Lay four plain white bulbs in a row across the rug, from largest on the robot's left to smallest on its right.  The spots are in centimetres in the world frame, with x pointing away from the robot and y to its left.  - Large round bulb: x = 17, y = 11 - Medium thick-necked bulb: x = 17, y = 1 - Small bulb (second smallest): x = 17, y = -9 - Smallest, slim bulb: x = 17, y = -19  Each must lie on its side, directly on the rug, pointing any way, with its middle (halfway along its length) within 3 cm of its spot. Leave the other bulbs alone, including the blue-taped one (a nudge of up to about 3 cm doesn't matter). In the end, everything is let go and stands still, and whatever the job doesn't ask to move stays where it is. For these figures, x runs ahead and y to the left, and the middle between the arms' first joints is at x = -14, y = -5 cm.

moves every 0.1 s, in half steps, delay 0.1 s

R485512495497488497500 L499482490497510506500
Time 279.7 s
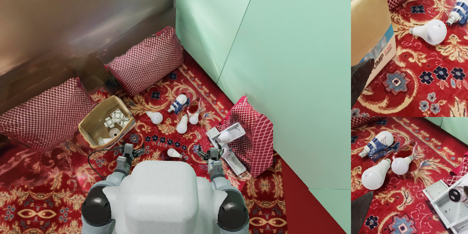C573 R554826309493556583599497510102e574752166 L452831315517558580598497482102e421754171

R468524492494478497500 L499462482495522510500
R450542487490464493494 L513440493492536515500e407472524
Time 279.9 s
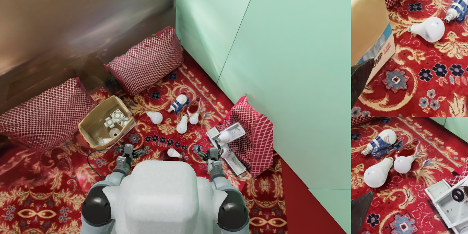C573 R551828308488557581598496518102e578752167 L452828313521560577597499475102e416752171

R435552484488454490494 L531432504489544521500e392486551
R431558482486448491492 L552456539492548521500
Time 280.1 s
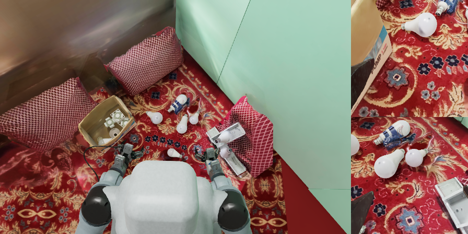C573 R545834306477561576594494534097e584753171 L454823311527566570591505460102e406751176

R431558482486448491495 L563492562492548521500
R434558482488450490493 L551514567492542518500
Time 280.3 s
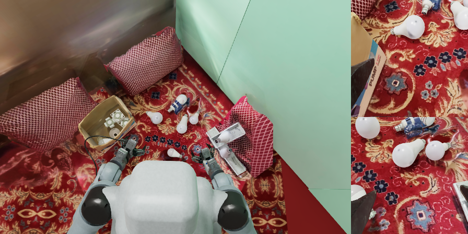C573 R538839304466566567586493551094e592755178 L461823316534571562583509444102e397755188

R430558481488450490495 L540518561494536517500
R431558482488450490493 L528522551495530515500
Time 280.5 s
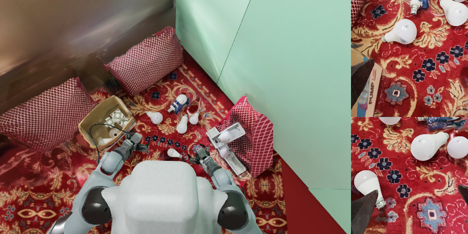C573 R531845301457570557575493566090e598758186 L465824322537574555574512434102e388758204

R433556484486448491495 L525522545492526512500
R433556484486448491495 L515522543494526514500e417438678
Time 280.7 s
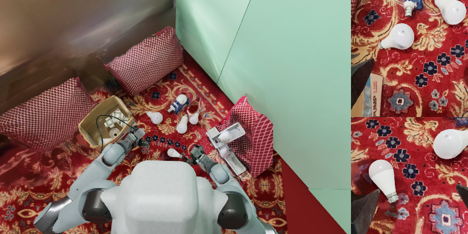C573 R524850299449574544561495579086e602762195 L468826326540577550567512427102e378755222

R435558486488450490500 L511520544494526514500
R447548487490460493500 L512520549494526514500
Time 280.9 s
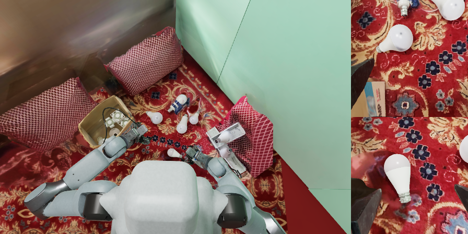C573 R519854298446577534550496587085e603765203 L469828329540579546561514422102e373750234

R461538493493470493500 L510522551494528514500
R479520495496484496500 L503524562492532515500
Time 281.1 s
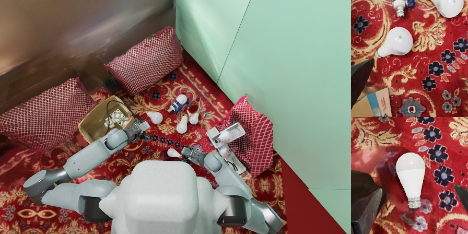C573 R514859297444580523536498593084e603769212 L471830334541583538550514415102e372747250

R492506500 L499528575492536518500
L494530588492540521500e538484629
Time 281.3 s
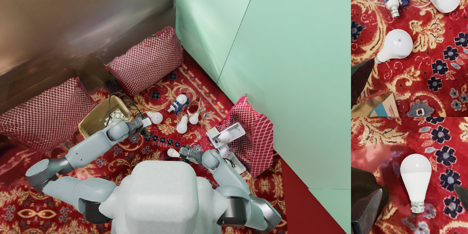C573 R513860297444580521534499594084e603770214 L472833340541586529537513408102e374746261

L490536592491542522500e551480633
L487548592491544525500
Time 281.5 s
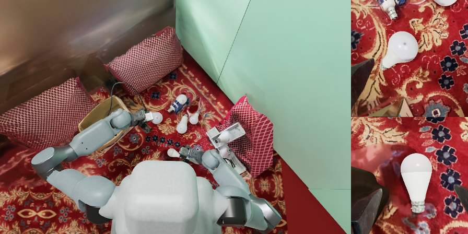C573 R513860297444580521534499594084e603770214 L473836346540589522525512404102e378745271

L489560585491544525500
L495574562488544525500
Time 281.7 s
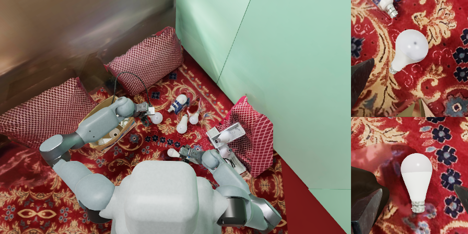C573 R513860297444580521534499594084e603770215 L473842355534593509502509400102e387744286

L494584546488542525500
L496576525489534521500
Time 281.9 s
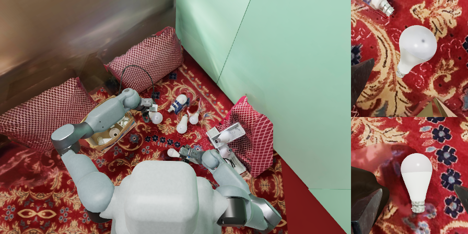C573 R513860297444580521534499594084e603770215 L474850359528596500485504401102e397744296

L492562512494526517500
L490534507498514510500
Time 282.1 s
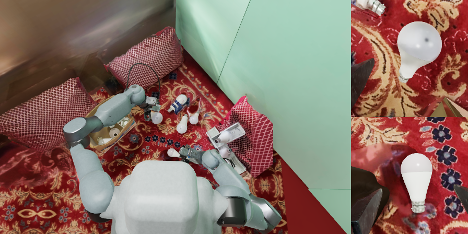C573 R513860297444580521534499594084e603770215 L474857360522597495475501403102e404745301

L493512504
L493500504
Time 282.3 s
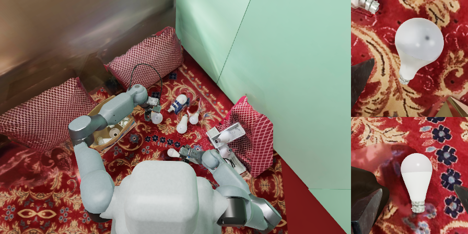C573 R513860297444580521534499594084e603770215 L473858360521598495474500403102e406745302

hold
hold
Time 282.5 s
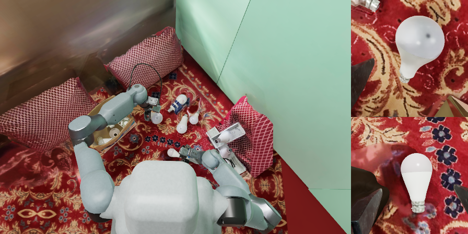C573 R513860297444580521534499594084e603770215 L473858360520598495474500403102e406745302

hold
R487512507
R473522512
R456542517
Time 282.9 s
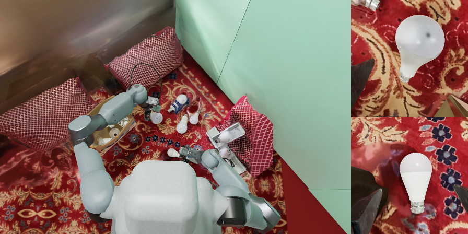C573 R511862298444580521533499594084e600772216 L473858361520598495474500404102e406745302

R448560521501502501500
R457558515
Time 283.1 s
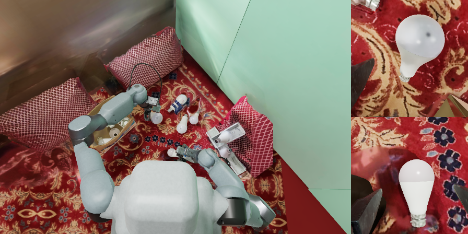C573 R506868300444580522534498594084e596775218 L473858361520598495474500404102e406745302

R470548509
R481534509
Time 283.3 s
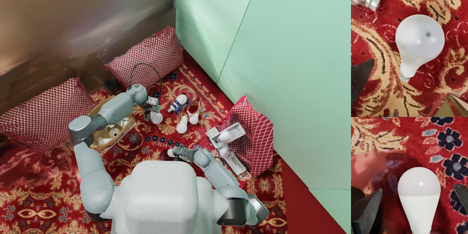C573 R503872301444580522534498594084e593777220 L473858361520598495474500404102e406745302

R480526508
R487514504500502500460
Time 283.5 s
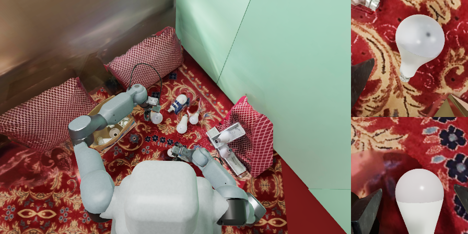C573 R501875302444580522534498594084e590779221 L473858361520598495474500404102e406745302

R494504503500502500460
R499500501500500500468
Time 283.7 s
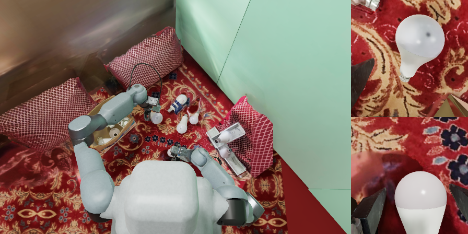C573 R500876302444580522535498594055e589779221 L473858361520598495474500404102e406745302

R497500500499500501487
R496500501500500500489
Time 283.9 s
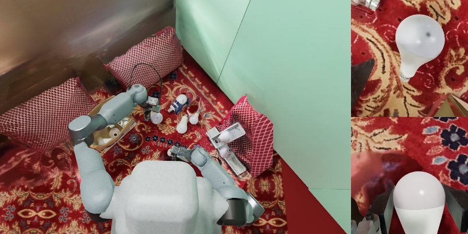C573 R500876302444580522534499594054e589779221 L473858361520598495474500404102e406745302

R497500500500500500489
R497500500500500500489
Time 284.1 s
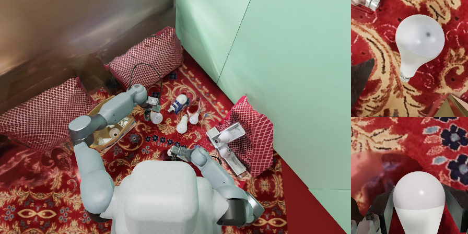C573 R500876302444580521534499594054e589779222 L473858361520598495474500404102e406745302

R497484500
R497468500
R496442501
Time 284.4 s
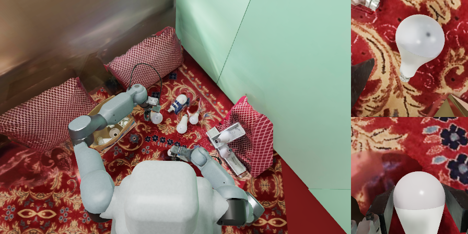C573 R501874302445581521534499594054e590779221 L473858361520598495474500404102e406745302

R496428501
R494432505
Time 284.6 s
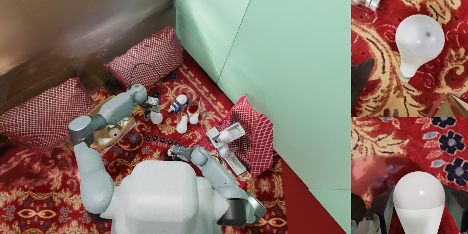C573 R501869301445581521534499594054e592778221 L473858361520598495474500404102e406745302

R493446504e502496482
R496470501e496500484
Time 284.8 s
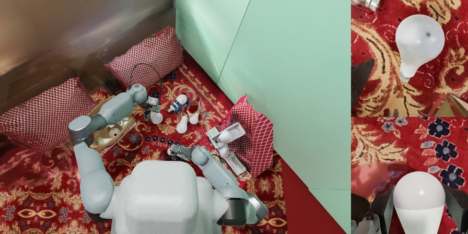C573 R501863302445581521534499594054e593777220 L473858361520598495474500404102e406745302

R496486501
R496494501
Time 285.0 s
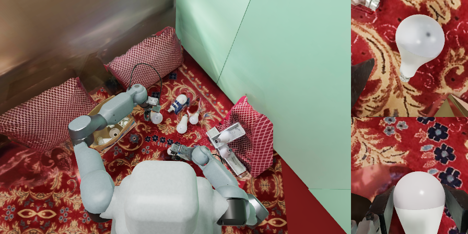C573 R501861302445580521534499594054e593777219 L473858361520598495474500404102e406745302

R496496501
R496496501
R497498500
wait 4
R497496500
hold
hold
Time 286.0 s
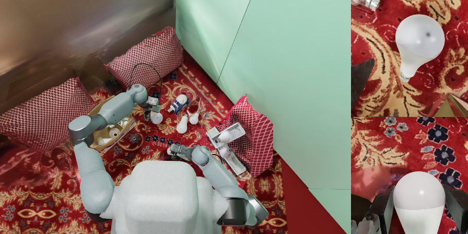C573 R500861302444580521534499594054e593777219 L473858361520598495474500404102e406745302

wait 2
R525502512500512500490
R549504523500522500490
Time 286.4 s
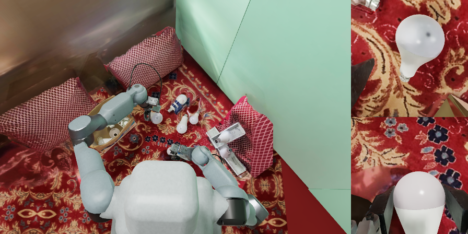C573 R501861303445580523537499593054e592777217 L473858361520598495474500404102e406745302

R585508536500536500490
R607512545500546500490
